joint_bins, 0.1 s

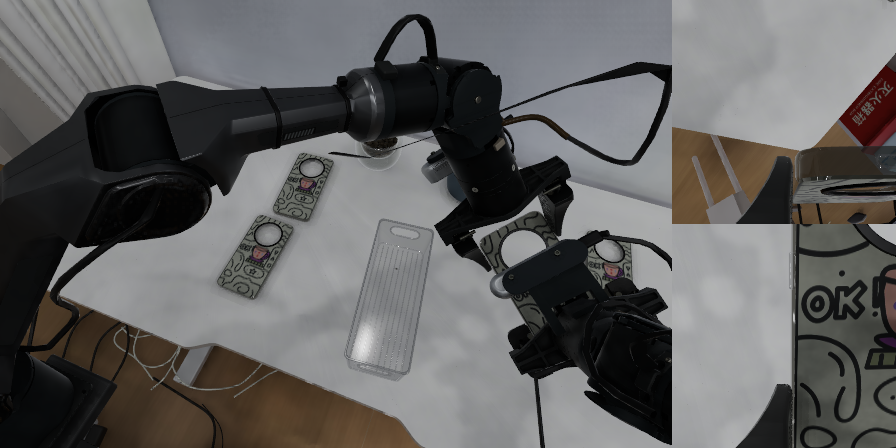R joints 32 80 -29 -60 27 38, 273 -225 245, 54 -8 -84, 58 -68 44, 79. L joints -44 133 -118 -26 56 -70, 334 -152 279, -2 -56 -83, 58 -68 45, 80. Camera 19 -41 713, 51 19 -84, 34 -94 0

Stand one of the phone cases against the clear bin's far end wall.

128 128 128 128 128 128 184 128 128 128 128 128 128 182
